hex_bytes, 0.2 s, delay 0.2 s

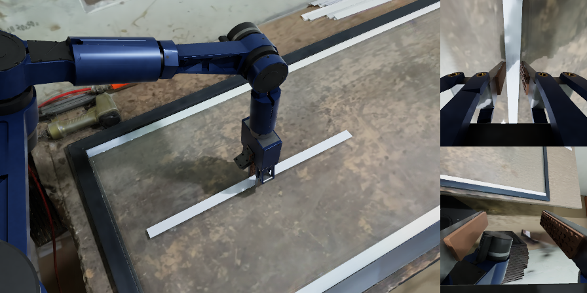R 756 429 176, -3 83 56, 85 -28 46, 75. L 58 725 386, 0 100 0, -47 0 88, 23. Camera 754, -3 84 54, 100 4 0

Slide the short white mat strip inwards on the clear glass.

80080080080080080001480080080080080080071F
